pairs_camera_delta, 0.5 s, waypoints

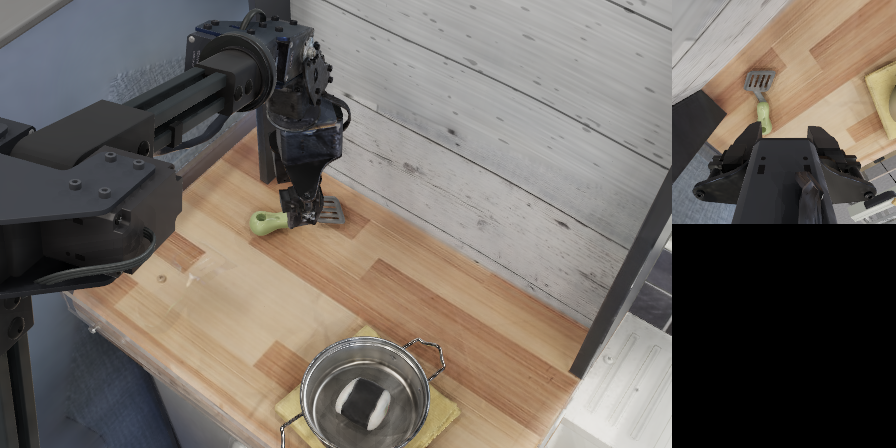R -34 -26 679, -1 59 81, 23 79 -57, 44. Camera 610, 0 -60 -80

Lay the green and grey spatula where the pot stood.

position x=-11 y=-3 z=+34 rotation rx=-1.3 ry=+0.2 rz=+2.7 grip=-1
